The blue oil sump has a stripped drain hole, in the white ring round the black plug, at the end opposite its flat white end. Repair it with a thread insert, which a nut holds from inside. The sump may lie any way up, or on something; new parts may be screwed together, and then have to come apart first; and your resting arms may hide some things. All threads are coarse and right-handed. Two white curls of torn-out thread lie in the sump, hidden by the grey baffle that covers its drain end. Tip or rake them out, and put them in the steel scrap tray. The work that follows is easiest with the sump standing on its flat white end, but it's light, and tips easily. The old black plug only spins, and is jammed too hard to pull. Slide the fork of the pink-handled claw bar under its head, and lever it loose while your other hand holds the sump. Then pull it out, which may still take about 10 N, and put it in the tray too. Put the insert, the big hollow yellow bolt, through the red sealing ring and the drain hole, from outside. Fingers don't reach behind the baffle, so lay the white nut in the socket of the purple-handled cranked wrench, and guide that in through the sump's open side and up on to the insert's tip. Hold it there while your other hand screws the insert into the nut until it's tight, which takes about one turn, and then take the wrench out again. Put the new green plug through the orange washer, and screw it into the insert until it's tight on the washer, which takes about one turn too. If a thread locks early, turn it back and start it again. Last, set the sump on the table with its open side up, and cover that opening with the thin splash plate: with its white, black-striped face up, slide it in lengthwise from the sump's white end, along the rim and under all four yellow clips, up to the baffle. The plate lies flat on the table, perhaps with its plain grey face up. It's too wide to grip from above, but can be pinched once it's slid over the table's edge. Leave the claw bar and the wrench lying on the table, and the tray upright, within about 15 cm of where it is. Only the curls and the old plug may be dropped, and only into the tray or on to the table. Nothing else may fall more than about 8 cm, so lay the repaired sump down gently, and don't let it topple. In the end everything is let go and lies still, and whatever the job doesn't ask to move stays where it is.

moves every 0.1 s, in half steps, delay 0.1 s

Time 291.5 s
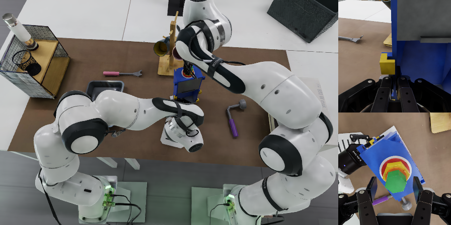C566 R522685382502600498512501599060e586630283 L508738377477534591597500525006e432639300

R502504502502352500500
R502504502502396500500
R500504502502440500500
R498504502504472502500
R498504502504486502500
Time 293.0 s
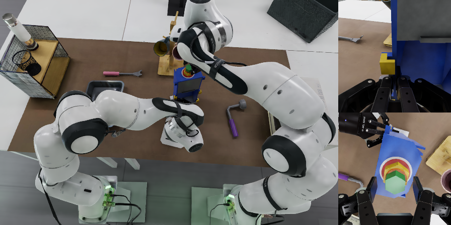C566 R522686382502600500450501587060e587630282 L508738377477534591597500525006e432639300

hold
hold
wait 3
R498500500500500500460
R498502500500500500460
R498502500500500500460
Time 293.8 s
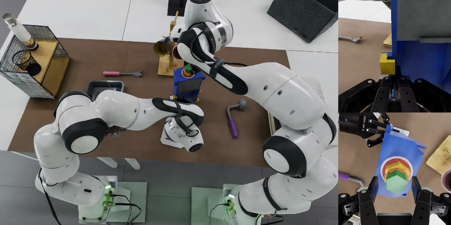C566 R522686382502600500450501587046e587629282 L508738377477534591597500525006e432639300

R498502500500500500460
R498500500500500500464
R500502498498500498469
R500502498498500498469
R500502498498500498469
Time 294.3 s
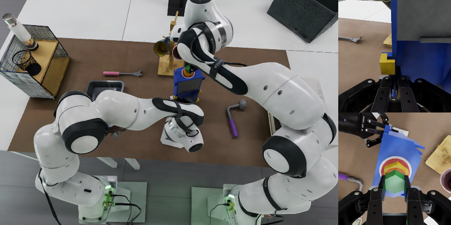C566 R522686383502600501450500587031e587629282 L508738377477534591597500525006e432639300

hold
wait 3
R500516498498544500490
R500516498500588500490
R500516498500622500490
R500512496500638500490
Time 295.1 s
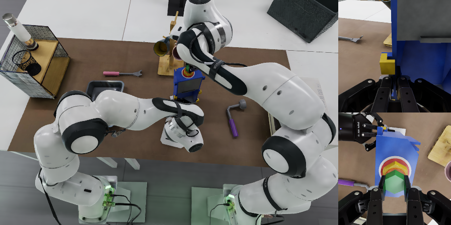C566 R522686383502600501480500598031e587629282 L508738377477534591597500525006e432639300

R500510498500644500490
R500508498500648502490
R500506496500650502490
R502510496500652502490
R502510496500654502490
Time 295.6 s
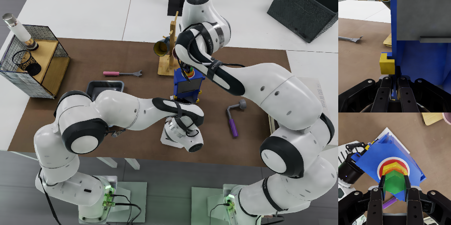C566 R523686383503600501564497577033e586630282 L508738377477534591597501524006e432639300

R500500500500500500468
R500500500500500500466
R500500500498476500465
R500500500498478500465
R500500500500488500490
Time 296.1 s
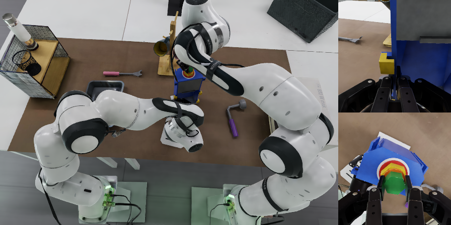C566 R523686383503600502578496562034e586630282 L508738377477534591597501524006e432639300

R500500500500492500490
R500500500500494500490
R500500500500494500490
hold
hold
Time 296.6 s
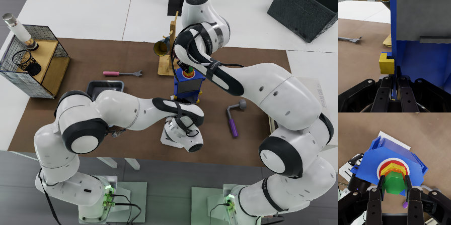C566 R523686383503600501577496564034e586630282 L508738377477534591597501524006e432639300

hold
hold
R500500500500500500518
R500500500500500500518
R500500500500500500518
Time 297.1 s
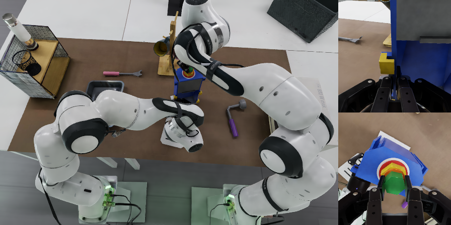C566 R522686383504600501576496565040e586630282 L508738377477534591597501524006e432639300

R502498500500502500512
R502496500
R504496500
R502496500
R502496500
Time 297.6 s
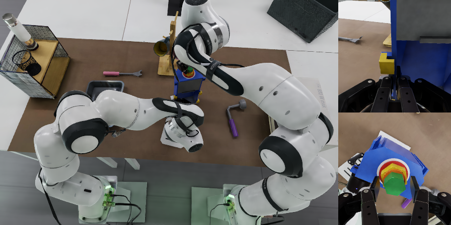C566 R523687383504600501576496565052e586630282 L508738377477534591597501524006e432639300

R500496498
R500496498
R500496498
R500496498
R500496498
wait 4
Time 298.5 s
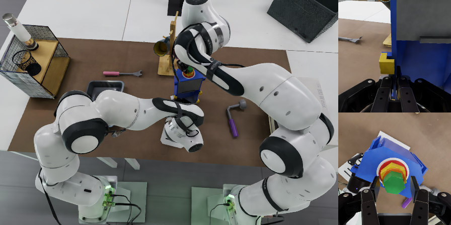C566 R523686383504600502576496564052e586630282 L508738377477534591597501524006e432639300

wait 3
R500502500500500500507 L498502498500498498523
R498502500500500500507 L498502498500498498523
R498502500500500500505 L498502498500498498523
L496494502502498500514
L496486504
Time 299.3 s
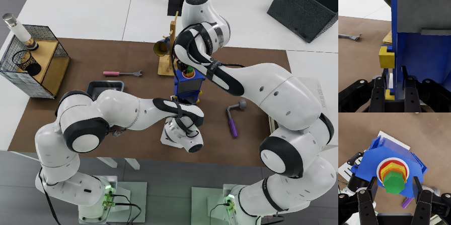C566 R523686383504600502576496564059e586630282 L509741376477535591597500525030e433640300

L496482506
L496482504
L496484504
L496486502
L496490500
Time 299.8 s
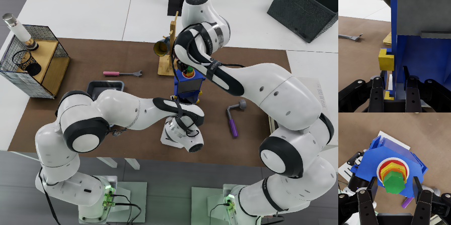C566 R523686383504600502576496564059e586630282 L509739377476534591597499525030e433640300

L496494498
L498496498
L504490470
L511482443
L510482441
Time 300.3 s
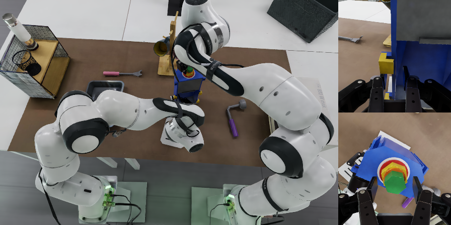C566 R523686382504600502576496564059e586630282 L509738375476534591597499526030e433639299

L509482423494502500500
L505488414488502499500
L497494422488502499500
L484508433476500495500
L471524444463500490500
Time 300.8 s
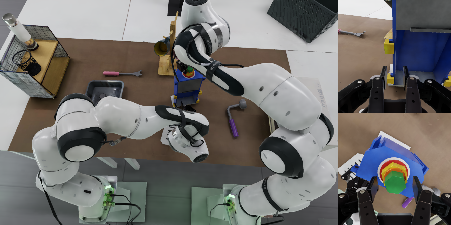C566 R523686382504600502576496564059e586630282 L512735361477538589597499526030e432635292

R502470502 L453516455453500489500
R502440500504502498500 L440498464451500489500
R502436500 L447484477465502492500
R510438501513514489500 L434476474468506504500
R520448503521522483500 L424480463469512514500
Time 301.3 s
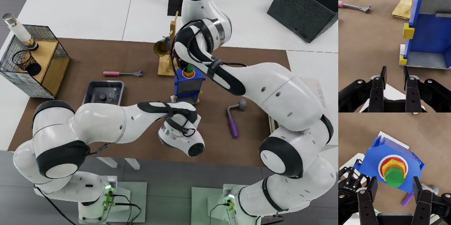C566 R523680383505600504578494563059e585629281 L505737355478564574596500528030e424627278

R528464500527530476500 L407488460468516526500
R532472496530532474500 L396486468472518532500
R530482492523524481500 L417486483483516525500
R532488492521522481500 L417488489483514523500
R536490496523522483500 L415492491479512523500
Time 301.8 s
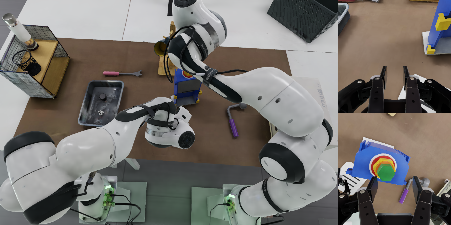C566 R525675383519597517585476547059e584628278 L490735349472573562596520520030e422624256

R534490498523522483500 L417496493477510521500
R532490496525522482500 L414490499477508517500
R530490496525522482500 L412484503477504513500
R530490496525522482500 L406478506477502511500
R524492497519514487500 L430484502484502507500
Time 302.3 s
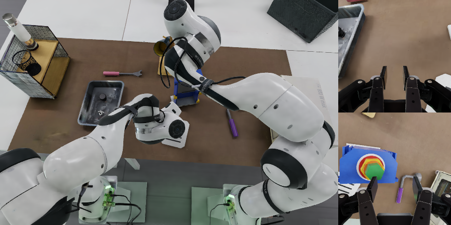C566 R530674384532591526587461529059e584627275 L474732351465578552594531515030e418624246

R524490497519514487500 L432478504486500503500
R526488496523516487500 L430472504488498499500
R528486496527518484500 L420464509486494495500
R522490493519512489500 L436472506490496497500
R520490493521512489500 L436468508492494494500
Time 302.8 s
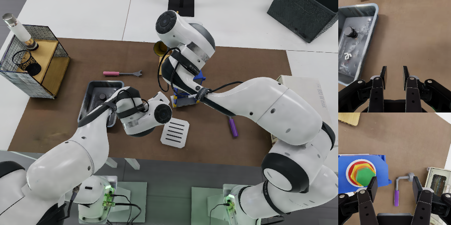C566 R532673384542585533586452515059e583627273 L461726354466582545594530517030e414624240

R522488493525512490500 L436466506491494491500
R522486495529514488500 L428460510491490487500
R518488495523508491500 L442470506493494490500
R514488495526506492500 L440466506495492488500
R514486497528506494500 L440464504497492486500
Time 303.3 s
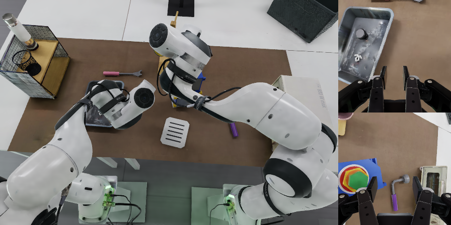C566 R535672384549577540584446500059e583626270 L451717358470586541595522523030e409625234

R514486499534508494500 L432458506497490484500
R510488497526504494500 L446470503497492488500
R508488496528502494500 L442468502499492488500
R506488496530502496500 L440468500499492486500
R506486498534502496500 L430462502499490484500
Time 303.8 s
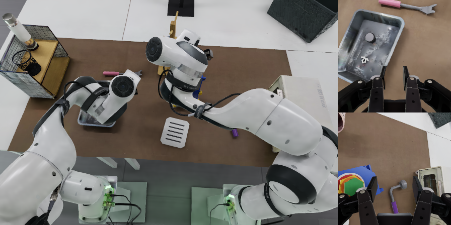C566 R536670384554568549582445486059e584625267 L441708361477588541595510531030e405627228

R506488496526500496500 L444474497499492490500
R506488494532500496500 L442472498499492490500e496516466
R504486494538500498500 L440470498501492488500
R504488494534500498500 L446474499499492490500
R499488490538498500500 L456486499498496494500
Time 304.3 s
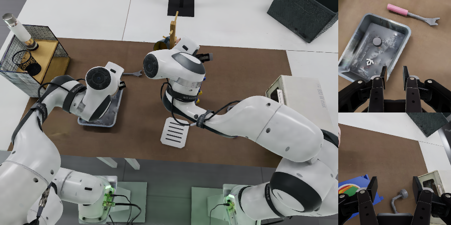C566 R536668384557556560580448472059e585624262 L430700363484589542593499538030e402629223

R495488488544496503500 L476500495
R489488485551490507500 L488512495
R485492479553486509500 L492516494496502504500
R482494475553484511500 L492516496496502504500
R482496471551482511500 L494516496496502504500
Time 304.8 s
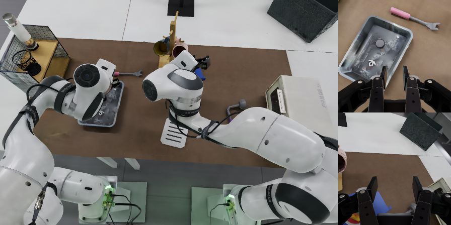C566 R532666383553538576584462461059e587622256 L428698362485589542592497538030e401630221

R476506467549478515500 L494512498
R472514464547474517500 L496508498
R467528458543470519500 L498504500
R465538454539468522500
R469556454531468520500
